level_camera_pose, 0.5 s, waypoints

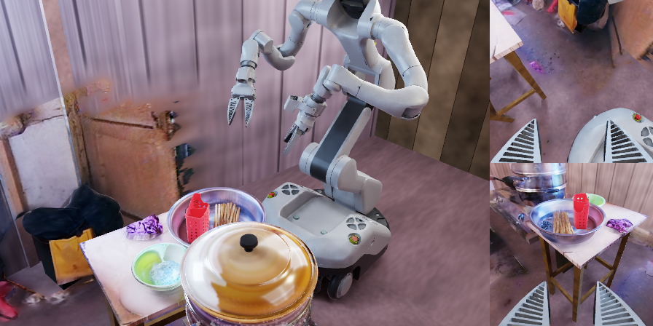R -26 1072 1856, -16 59 -79, -98 0 19, 60. L 165 1132 1776, -44 90 5, 11 0 99, 86. Base. Camera 1274, 0 56 83, 100 0 0
R493768714484559421402500519060 L541783694456590505511500599086 B500500500

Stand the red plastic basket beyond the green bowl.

B524508501
